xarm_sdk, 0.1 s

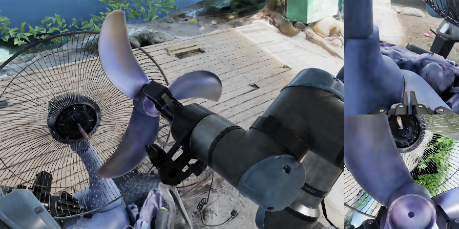R 351 -69 649, 97 2 -24, 20 44 87, 68. L 476 98 208, -38 -80 -47, -93 31 21, 7. Camera -86 167 1065, 62 -39 -67, -53 -84 0
right.set_servo_cartesian([351.3, -69.5, 648.9, 105.2, 25.2, 97.9])
right.set_gripper_position(656)
left.set_servo_cartesian([476.2, 98.2, 207.6, 156.3, -59.0, -88.1])
left.set_gripper_position(64)

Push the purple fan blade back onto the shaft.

right.set_servo_cartesian([363.4, 2.4, 609.5, 101.5, 17.8, 94.9])
right.set_gripper_position(271)
left.set_servo_cartesian([476.1, 98.0, 207.6, 156.3, -59.0, -88.2])
left.set_gripper_position(62)
